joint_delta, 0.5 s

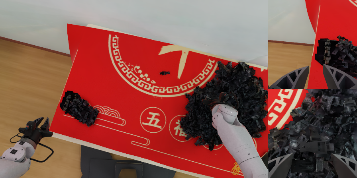R joints -28 -14 2 -90 117 27 -36, 467 -451 80, 45 -15 -88, -33 -94 -1, 57. L joints 104 40 -44 -129 -109 -26 6, 342 395 171, 71 -7 -71, -9 -100 0, 31. Camera 251 -34 1255, 23 1 -97, 3 -100 0

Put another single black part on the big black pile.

R487492491527487492525515 L500500500500500500500499
